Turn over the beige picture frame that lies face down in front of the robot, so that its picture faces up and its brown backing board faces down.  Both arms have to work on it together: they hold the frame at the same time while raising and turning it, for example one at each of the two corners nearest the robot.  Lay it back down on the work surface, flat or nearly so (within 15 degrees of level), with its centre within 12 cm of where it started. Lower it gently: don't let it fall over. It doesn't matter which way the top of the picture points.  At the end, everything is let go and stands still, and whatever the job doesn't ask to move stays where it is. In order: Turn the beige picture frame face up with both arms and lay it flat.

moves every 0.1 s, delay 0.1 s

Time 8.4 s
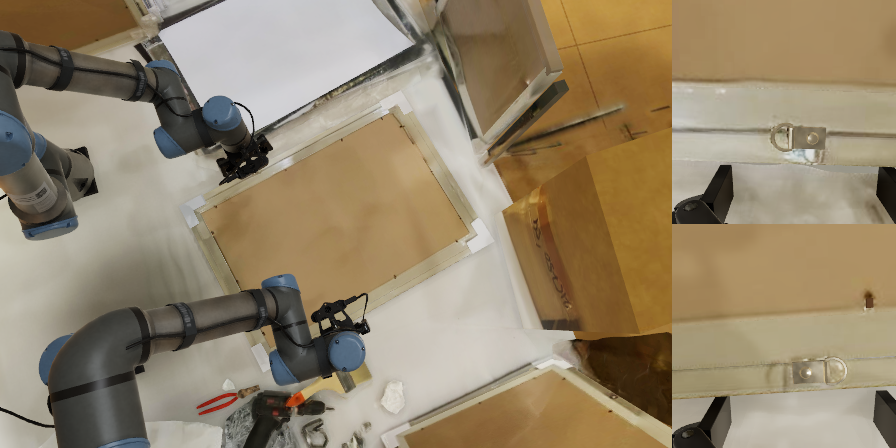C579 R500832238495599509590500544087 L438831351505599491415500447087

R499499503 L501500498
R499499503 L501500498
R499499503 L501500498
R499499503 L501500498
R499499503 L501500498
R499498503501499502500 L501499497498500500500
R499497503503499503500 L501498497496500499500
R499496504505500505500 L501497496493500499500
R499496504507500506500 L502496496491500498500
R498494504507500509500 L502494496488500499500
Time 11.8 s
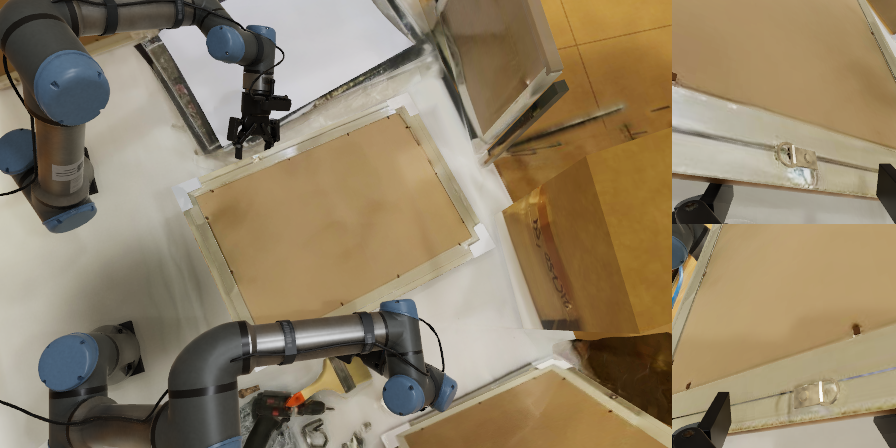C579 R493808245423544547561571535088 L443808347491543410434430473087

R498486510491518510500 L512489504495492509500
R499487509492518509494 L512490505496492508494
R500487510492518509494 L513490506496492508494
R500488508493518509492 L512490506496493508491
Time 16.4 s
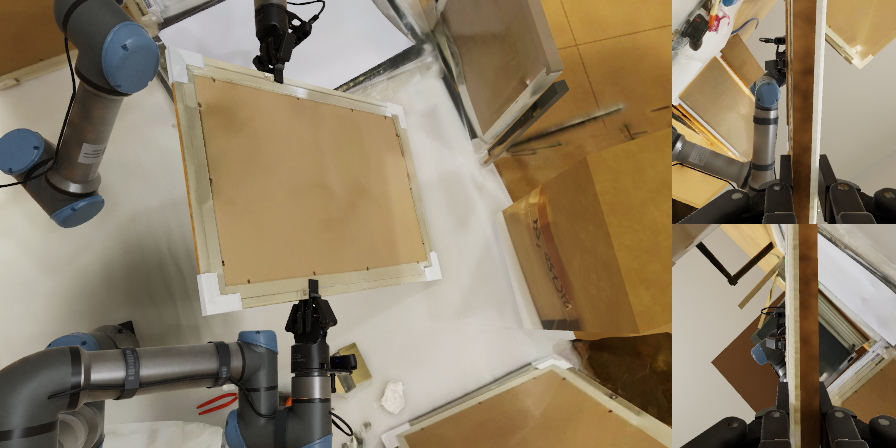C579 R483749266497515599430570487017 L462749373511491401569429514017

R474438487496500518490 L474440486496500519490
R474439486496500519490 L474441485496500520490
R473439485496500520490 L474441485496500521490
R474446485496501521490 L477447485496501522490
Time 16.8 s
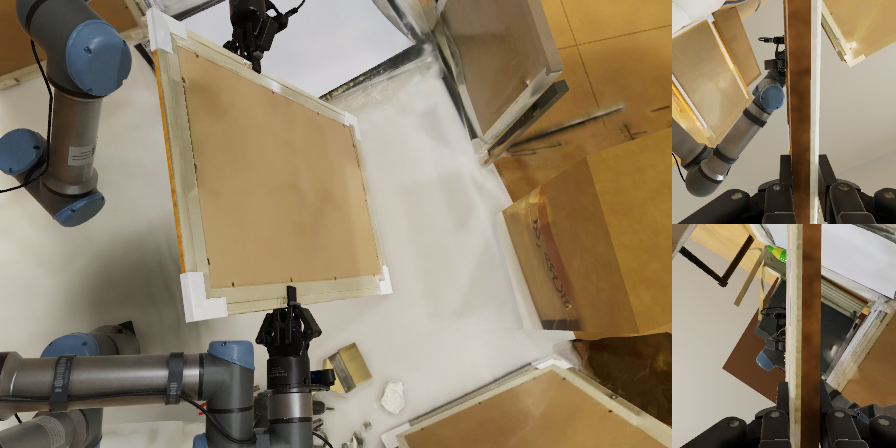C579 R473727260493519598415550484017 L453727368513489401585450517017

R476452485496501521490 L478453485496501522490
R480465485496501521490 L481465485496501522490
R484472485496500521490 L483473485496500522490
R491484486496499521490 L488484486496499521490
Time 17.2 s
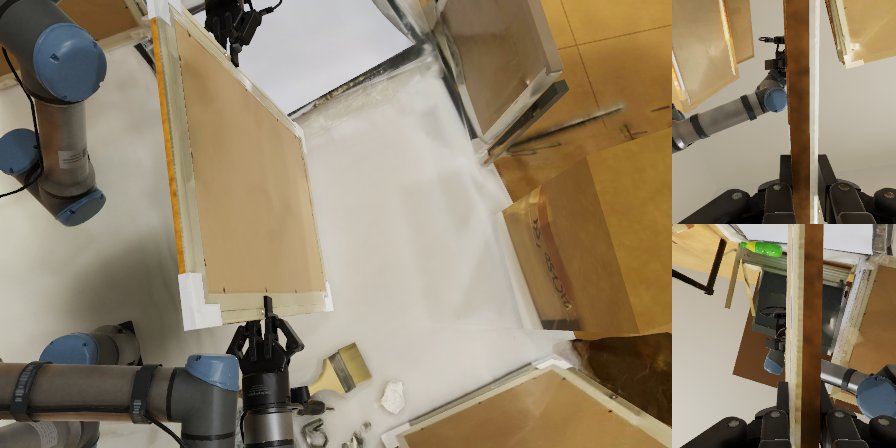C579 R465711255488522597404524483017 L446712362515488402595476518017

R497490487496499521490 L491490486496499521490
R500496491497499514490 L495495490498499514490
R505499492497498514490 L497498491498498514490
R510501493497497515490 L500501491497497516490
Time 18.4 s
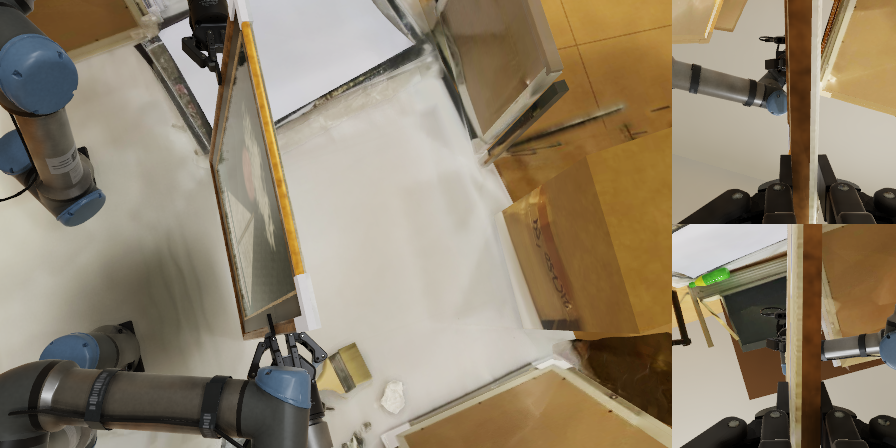C579 R471712249471522593407472477017 L446712355527488405593528523017

R511511502499499506490 L507511501499499506490
R511511502498499506490 L508512501498499507490
R511511502498499506490 L508512501498499506490
R511510503498499506490 L508512501498499507490
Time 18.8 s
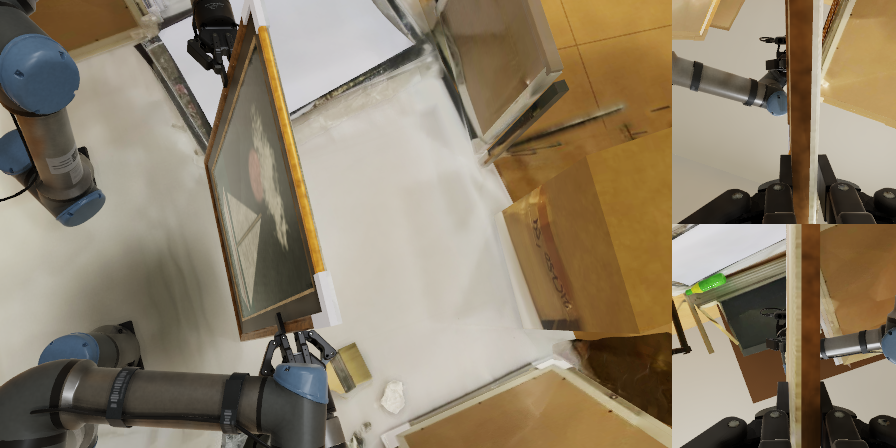C579 R475716250468521592409466477017 L448716355529488405591534524017

R511510502499499506490 L508511501498499506490
R507506502499499504490 L505507501499500504490
R507507502499499504490 L505508501499500504490
R508508502499499504490 L506509502499500504490
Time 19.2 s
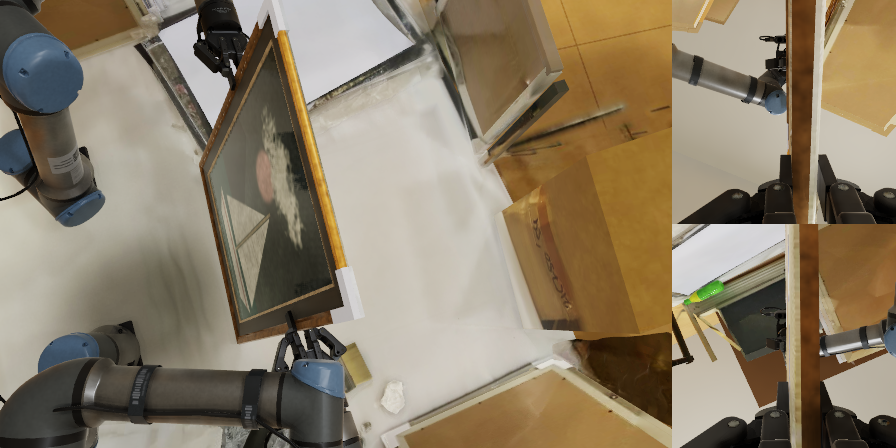C579 R479719251466520592412459476017 L450719356531489406588540524017

R511511503499499505490 L509512502498499505490
R511511503498500504490 L509512502498499505490
R510511503498500504490 L509512502499500505490
R510511503498500504490 L509512502499500505490
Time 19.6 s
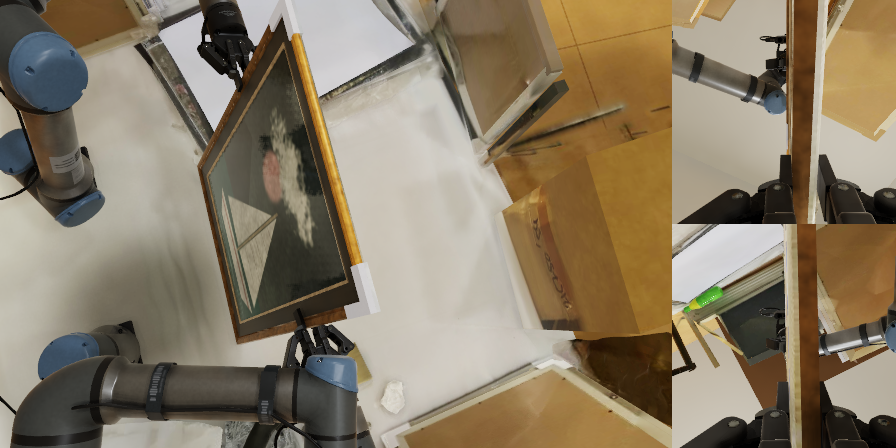C579 R483723252464520591414454476017 L453723357532489406586546524017

R511511503499499505490 L509511502499500505490
R511511503499499505490 L509511503498499505490
R507507502499499503490 L506507502499500503490
R506507502499500503490 L507508502499500503490
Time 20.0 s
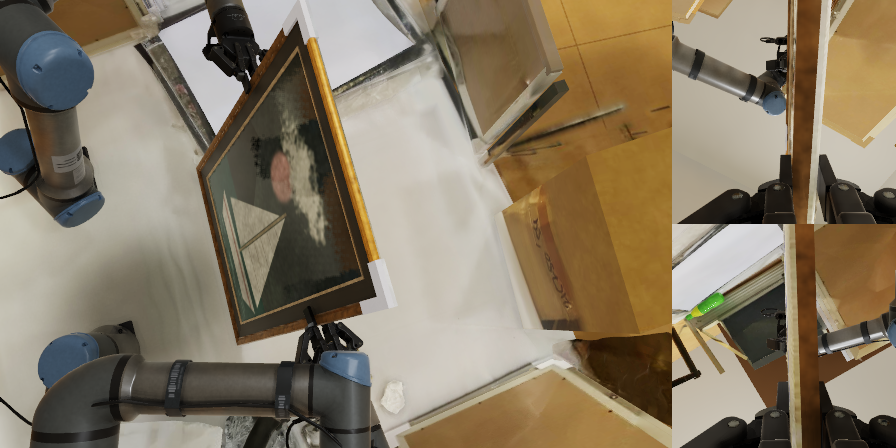C579 R487727253462519591417449477017 L456727358533489406583551524017

R508508502499500503490 L508508502499500503490
R511510503499500504490 L511512503499500504490
R512510504499500504490 L511511503499500504490
R511510504499500504490 L511511503499500504490
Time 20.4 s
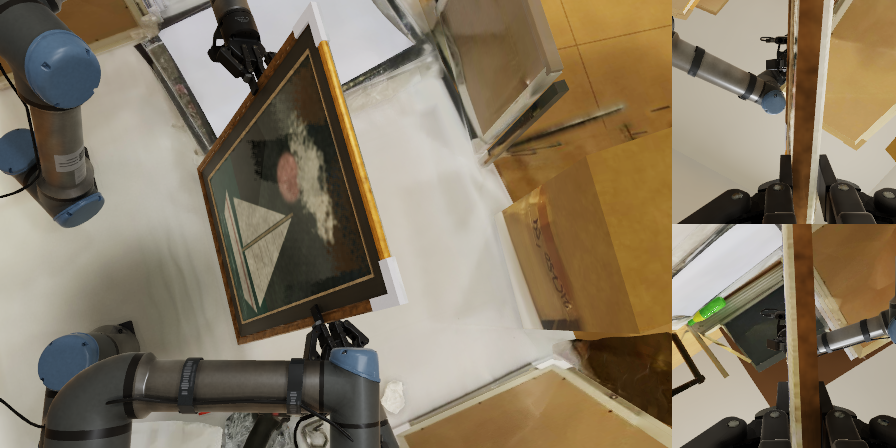C579 R490731254462519590419446477017 L459731358534490407581554523017

R511511504499500504490 L511511503498500504490
R511510504499499504490 L511511503499500504490
R511511503499499504490 L511511503499500505490
R507507502499499503490 L507507501499500503490
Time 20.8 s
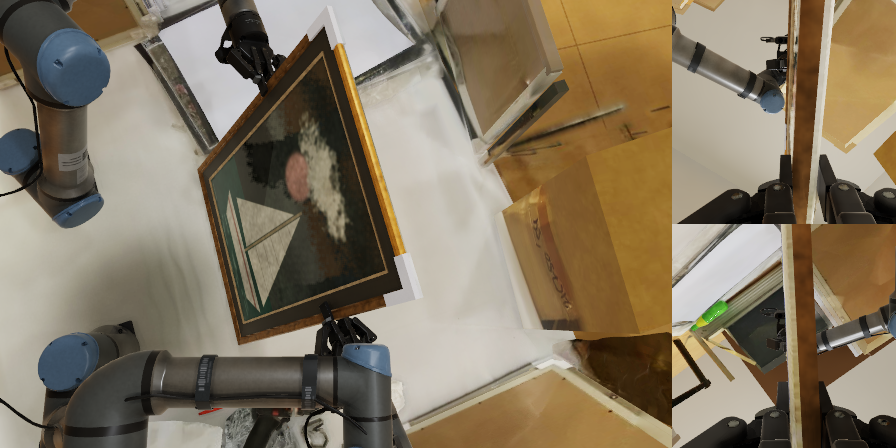C579 R494734255460518590422441477017 L463735360535490407578559523017

R506508502499500503490 L507507501499500503490
R508508503499500503490 L508508502499500503490
R511511504499500504490 L512511503499500504490
R512511504499500504490 L512511503499500504490
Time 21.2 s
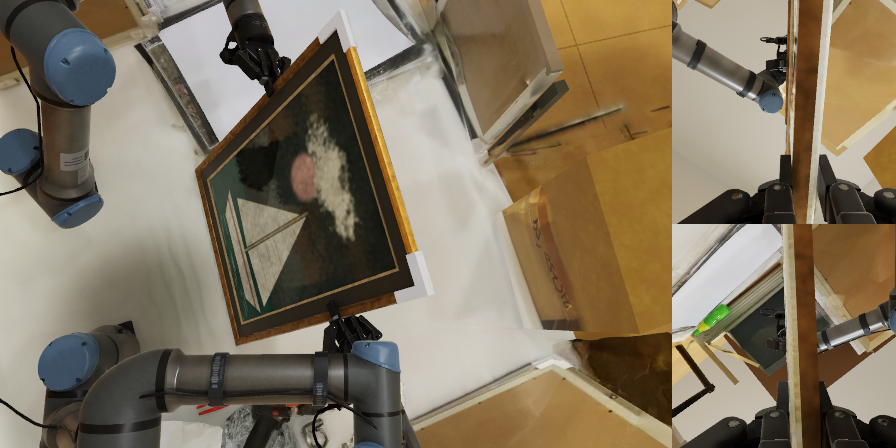C579 R497738256459518590425438478017 L466738361535490407575562522017

R511511503499500504490 L512511502499500504490
R511511503499500504490 L511511502499500504490
R511511503499500503490 L512511503499500503490
R511511504499500504490 L512511503499500503490
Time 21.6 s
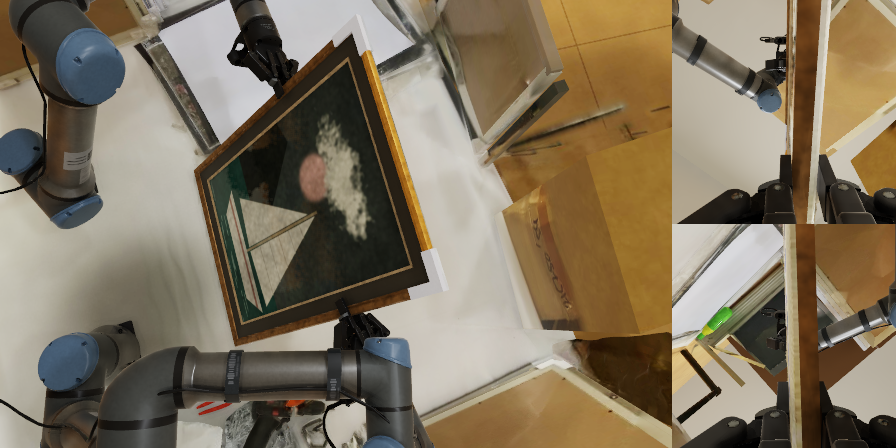C579 R501742257459517590428434479017 L470742362536491407572566521017

R507507503 L508507502
R507508502499499503490 L507508501499500503490
R508509502499499503490 L508509501499501503490
R511512503498500504490 L511512502499501504490
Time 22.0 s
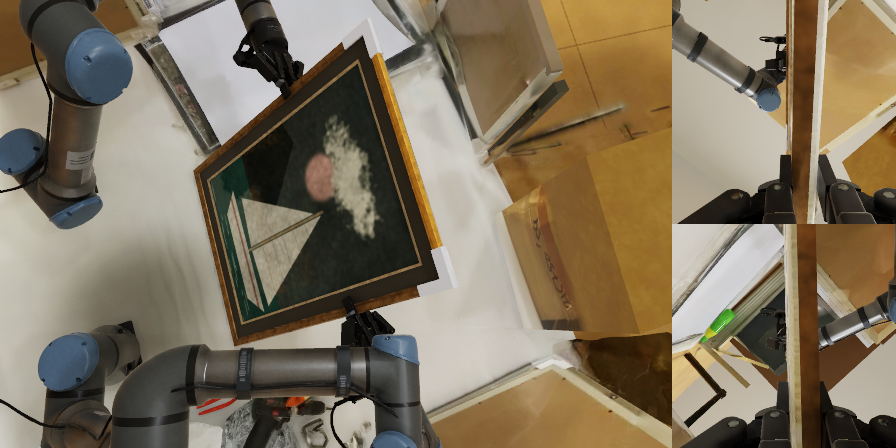C579 R504745258458516589430431480017 L473745363536491407570568521017

R510511504499500504490 L512511503499500504490
R511511504499500504490 L511511503499500504490
R511511504499500504490 L512511503498500504490
R511511503499500504490 L511512502499500504490
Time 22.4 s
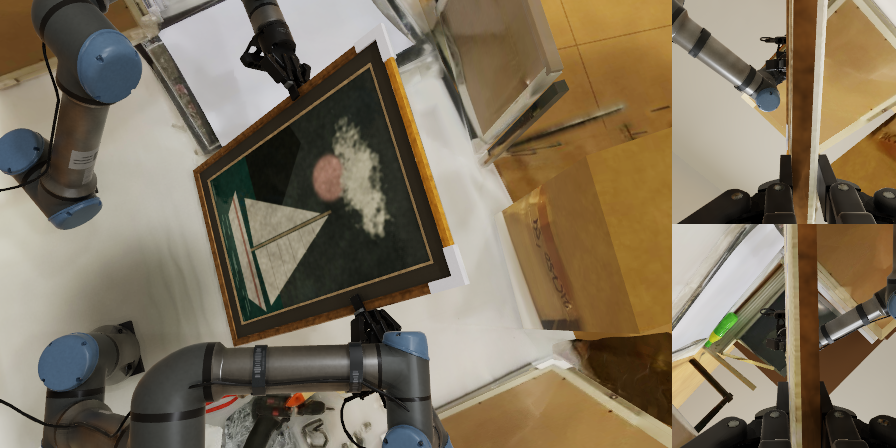C579 R508749259457515589434428481017 L477749364537491407567572520017

R511511503499500504490 L511511502499500505490
R507507502 L507507501499500503490
R506508503499500502490 L507508502499500503490
R507509503499500503490 L508509502499500503490
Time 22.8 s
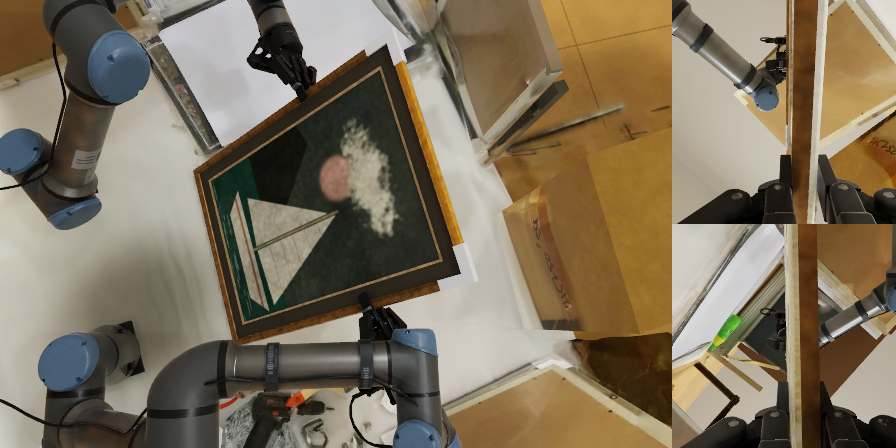C579 R512753260457514589437425481017 L481753365537492408563575519017

R510513503498500504490 L511513502499500504490
R510512503499500504490 L511513502499501504490
R510512503499500504490 L510513502499500504490
R510512504499499504490 L510512502499500504490
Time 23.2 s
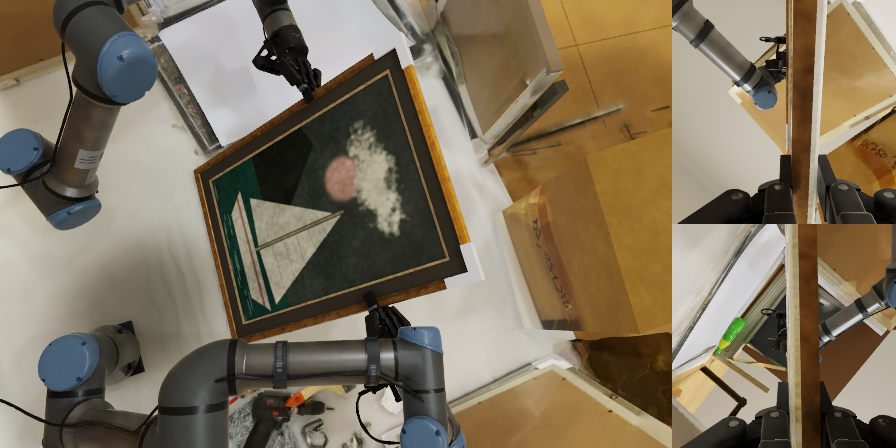C579 R515757261456514589440422483017 L484757366537492408560578518017

R510512503499499504490 L510512502498500504490
R509512503499500504490 L510512502498501504490
R505508502 L507508501499501503490
R505509503498500502524 L506509501500500504523
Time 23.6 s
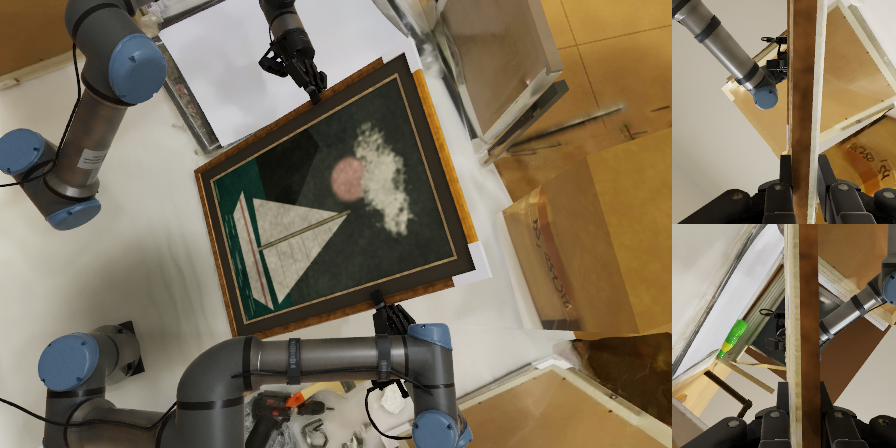C579 R519761262455513589444419483017 L488762367538493408556581516017

R506511503498500501524 L507510500501499504523
R508514504497501502524 L509513500501498506523
R508514504498501502516 L509512500501499505514
R508514504498501502500 L509511500500499506500
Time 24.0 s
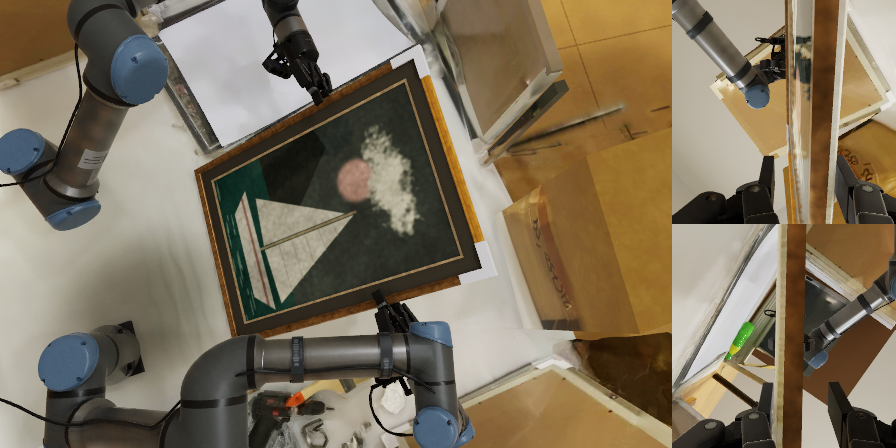C579 R521766263456514589446417486039 L490766368539495408551584518039

R508513504498501501500 L509511500501499505500
R507514504498501502500 L509513500501498506500
R505510503 L506509499501499504500
R504510504498501498519 L506507498502498504519
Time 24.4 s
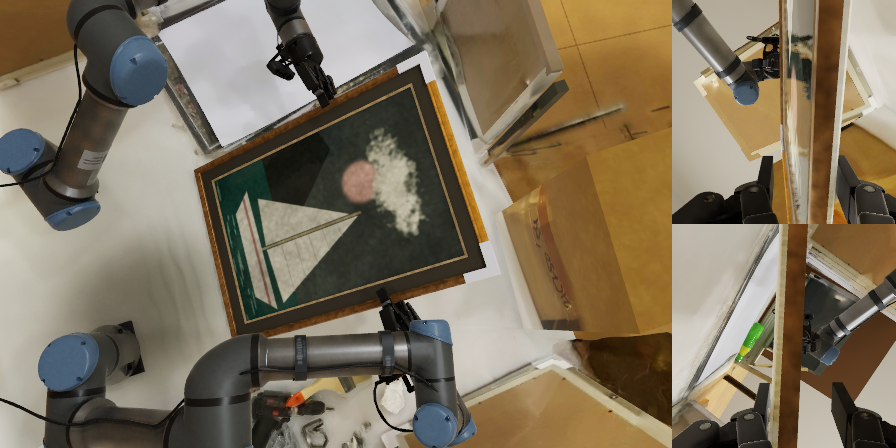C579 R524771264457515589447416489041 L494771368541499409545587519040

R503512505497501494519 L507508497504498505519
R503515506496502492518 L508510496505497507519
R504513504497502492507 L509509497506497506506
R503511504497502493500 L508509497506496506500
